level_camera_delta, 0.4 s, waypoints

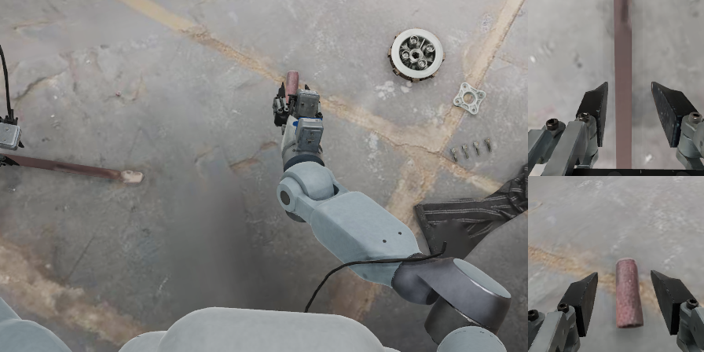R 62 1384 472, -4 57 82, 99 14 -5, 47. L -489 1367 326, 25 96 -9, -15 -6 -99, 37. Camera 1442, 0 98 20, 100 0 0

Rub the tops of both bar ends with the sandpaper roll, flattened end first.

R499501499499499500499 L499504500500500500499
